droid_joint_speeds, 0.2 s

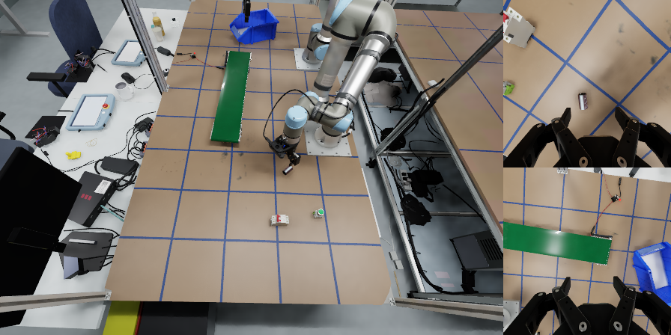R joints 94 -91 88 -91 -91 -2, 494 -206 352, 6 -1 -100, 11 -99 1, 87. L joints -30 -76 -135 -59 91 21, 279 590 119, 0 1 -100, 62 -78 -1, 88. Camera 465 1135 1015, -2 -48 -88, -100 -1 4

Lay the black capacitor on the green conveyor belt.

[0.00, 0.00, 0.00, 0.00, 0.00, 0.00, 0.00, 0.06, 0.02, -0.04, 0.02, 0.01, 0.03, 0.00]
